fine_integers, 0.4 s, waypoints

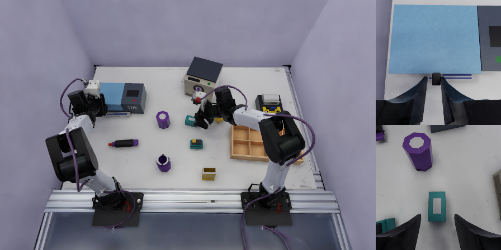R 361 -25 65, 25 81 -54, 96 -30 -1, 62. L 409 416 90, 82 -1 -58, -1 -100 -1, 25. Camera -150 10 957, 47 1 -88, 0 -100 -1
36105,-2545,6534,-18890,-13867,-10270,6203,40911,41551,9046,27865,-245,14453,2485

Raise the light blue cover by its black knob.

36105,-2545,6534,-18788,-13855,-10315,6198,40961,40940,9019,27795,-416,14430,813
